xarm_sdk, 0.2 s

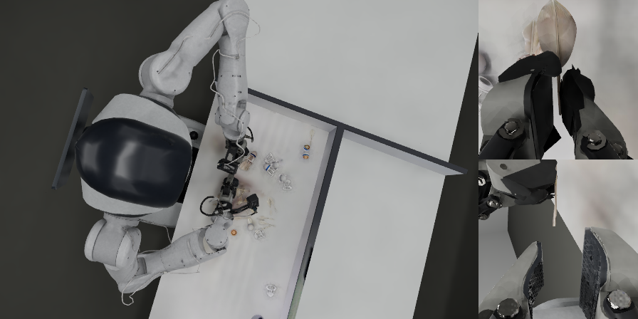R 248 33 122, -5 92 -39, 20 -38 -91, 21. L 249 112 106, 18 -43 -89, -97 9 -24, 1. Camera 298 -16 1462, -3 9 -100, 96 27 0
right.set_servo_cartesian([247.5, 33.4, 122.5, -113.4, -9.3, 7.0])
right.set_gripper_position(150)
left.set_servo_cartesian([249.2, 112.4, 106.2, -165.0, -23.4, -101.2])
left.set_gripper_position(5)

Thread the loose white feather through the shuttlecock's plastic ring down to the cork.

right.set_servo_cartesian([247.1, 43.3, 123.0, -113.2, -9.6, 7.1])
right.set_gripper_position(146)
left.set_servo_cartesian([248.2, 113.0, 107.5, -164.9, -23.7, -101.0])
left.set_gripper_position(0)
